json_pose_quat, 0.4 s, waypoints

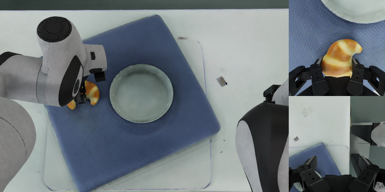R 332 -252 310, -1 2 -100, -100 0 1, 85. L 518 180 74, 2 0 -100, -98 -21 -2, 52. Camera 132 -9 1021, 36 1 -93, 3 -100 0
{"right": {"position": [0.332, -0.252, 0.310], "rotation": [0.005, -0.706, 0.708, 0.011], "gripper": 0.085}, "left": {"position": [0.518, 0.180, 0.074], "rotation": [0.005, -0.776, 0.630, -0.007], "gripper": 0.052}}

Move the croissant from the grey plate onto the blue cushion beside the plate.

{"left": {"position": [0.517, 0.180, 0.073], "rotation": [0.007, -0.776, 0.630, -0.009], "gripper": 0.085}}
